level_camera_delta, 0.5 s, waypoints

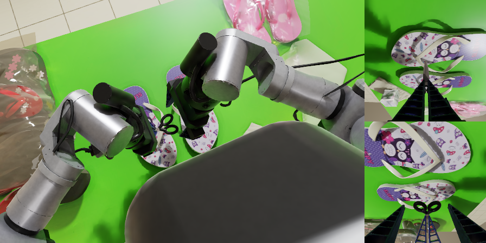R -16 825 180, -29 95 -13, 41 0 -91, 81. L -73 831 153, 23 97 10, -40 0 91, 8. Camera 939, 0 98 21, 100 0 0

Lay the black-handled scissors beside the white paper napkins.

R487508492500500499459 L500500500500500500492
